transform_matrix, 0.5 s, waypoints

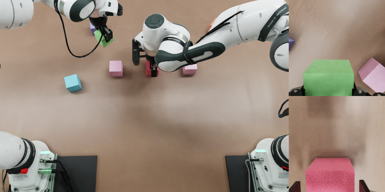R 425 -14 35, 0 0 -100, 100 2 0, 89. L 533 219 152, 0 0 -100, -76 -65 0, 59. Camera -98 24 1029, 35 1 -94, -1 -100 -1
right matrix: -0.018 1.000 -0.001 0.425 1.000 0.018 -0.003 -0.014 -0.003 -0.001 -1.000 0.035; gripper: 0.089
left matrix: 0.650 -0.760 -0.001 0.533 -0.760 -0.650 0.000 0.219 -0.001 0.000 -1.000 0.152; gripper: 0.059

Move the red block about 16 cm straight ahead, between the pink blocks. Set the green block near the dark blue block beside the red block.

right matrix: 0.100 0.995 -0.001 0.431 0.995 -0.100 -0.005 -0.023 -0.005 -0.001 -1.000 0.100
left matrix: 0.650 -0.760 -0.001 0.534 -0.760 -0.650 0.001 0.218 -0.002 0.000 -1.000 0.151; gripper: 0.019
